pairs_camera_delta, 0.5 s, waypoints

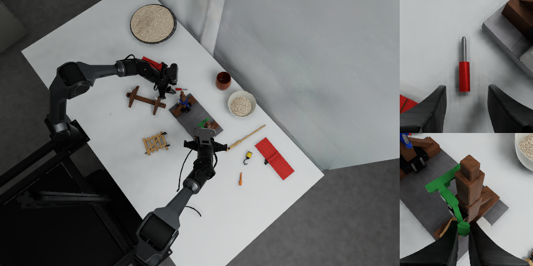R 23 14 1038, 3 -47 88, 100 9 2, 10. L -125 -212 1197, 48 25 84, -2 96 -27, 38. Camera 1132, 0 -26 -97

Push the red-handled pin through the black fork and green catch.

R: position x=+0 y=+0 z=+1 rotation rx=+0.1 ry=-0.3 rz=+0.3 grip=-10 | L: position x=+11 y=+2 z=+12 rotation rx=+1.0 ry=+0.8 rz=-0.4 grip=-1
